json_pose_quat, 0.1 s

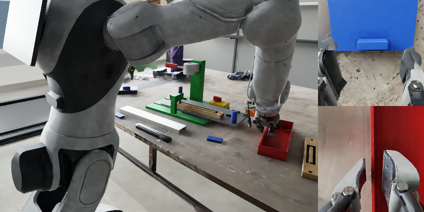R 475 -405 35, 56 15 -82, 26 -97 -1, 18. L 421 419 97, 25 34 -91, 80 -60 0, 63. Camera -370 -711 445, 64 68 -36, 73 -68 0
{"right": {"position": [0.475, -0.405, 0.035], "rotation": [0.042, -0.945, -0.124, -0.299], "gripper": 0.018}, "left": {"position": [0.421, 0.419, 0.097], "rotation": [0.098, -0.875, -0.434, -0.192], "gripper": 0.063}}

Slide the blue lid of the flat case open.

{"right": {"rotation": [0.043, -0.945, -0.124, -0.299]}, "left": {"position": [0.423, 0.416, 0.073], "rotation": [0.097, -0.876, -0.431, -0.193], "gripper": 0.058}}
